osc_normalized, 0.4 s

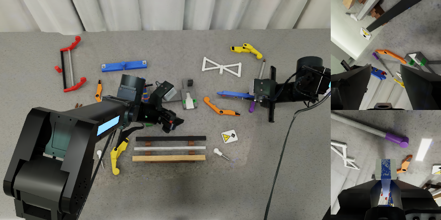R 448 -269 72, 30 60 -74, -95 21 -22, 12. L 386 -21 96, 3 -78 -63, 70 47 -54, 43. Camera 148 36 761, 37 -4 -93, -9 -100 0

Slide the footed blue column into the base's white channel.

[-0.186, 0.069, 0.108, -0.046, -0.194, 0.395, 1.00, -0.056, -0.317, 0.094, -0.263, 0.310, -0.138, -0.03]
